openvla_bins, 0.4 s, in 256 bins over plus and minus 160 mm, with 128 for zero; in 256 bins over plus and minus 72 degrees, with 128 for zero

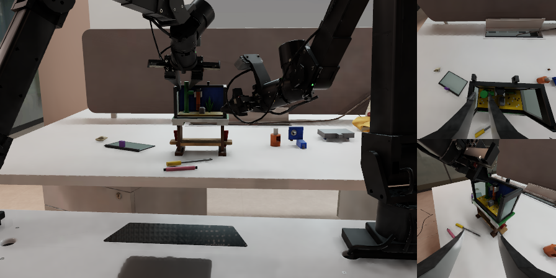R 58 -72 868, -73 19 65, 64 -12 76, 59. L -60 -138 955, -3 50 87, 100 5 0, 21. Camera 264, 0 -97 -23

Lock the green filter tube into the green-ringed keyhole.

128 128 128 128 128 128 176 129 127 127 128 129 128 66
